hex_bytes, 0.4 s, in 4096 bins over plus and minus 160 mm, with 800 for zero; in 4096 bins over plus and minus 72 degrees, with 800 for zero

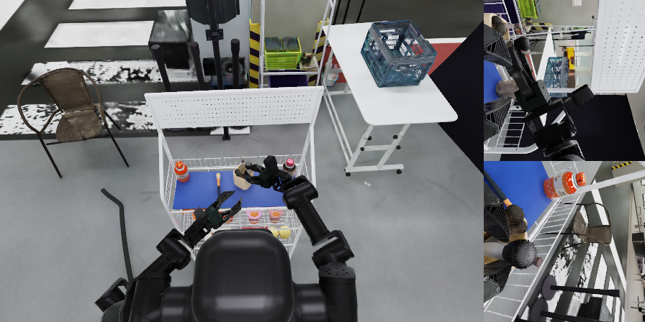R 3 1147 736, -71 43 56, 65 9 75, 33. L -42 1080 566, 70 -1 71, 71 0 -70, 41. Camera 1277, -2 82 57, 100 2 0

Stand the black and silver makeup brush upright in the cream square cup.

7FF7C85D87FA81C861A0457F56E8039DC63E73066C
